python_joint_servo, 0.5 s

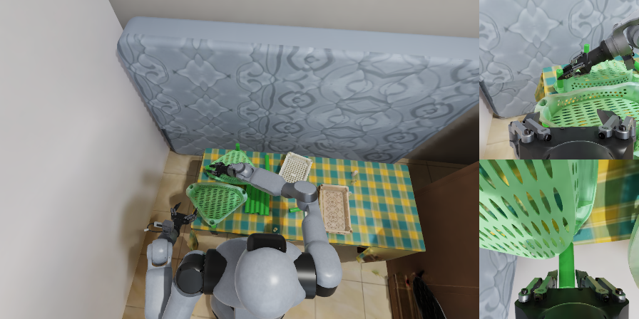R joints 1 87 -67 55 -117 10 8, 573 274 80, 29 78 -56, -94 34 -1, 29. L joints 121 -71 -72 -138 -27 30 27, 304 331 219, 80 -20 -56, -25 -97 -1, 90. Camera -3 55 1390, 44 2 -90, 3 -100 -1
right.servo_j([0.010, 1.521, -1.169, 0.959, -2.041, 0.166, 0.145])
right.gripper.move(0.029)
left.servo_j([2.104, -1.241, -1.254, -2.404, -0.480, 0.527, 0.473])
left.gripper.move(0.090)

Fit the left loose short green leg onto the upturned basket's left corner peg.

right.servo_j([0.001, 1.527, -1.168, 0.944, -2.046, 0.158, 0.148])
right.gripper.move(0.000)
